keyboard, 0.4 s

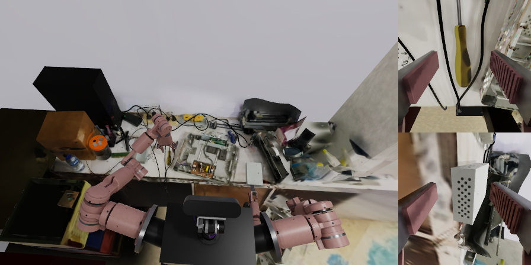R 307 1221 398, 9 35 93, 2 -94 35, 60. L -191 1182 637, 5 100 -2, 100 -5 -1, 59. Camera 1254, 0 84 55, 100 0 0

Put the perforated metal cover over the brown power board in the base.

R> f2 s1 z2
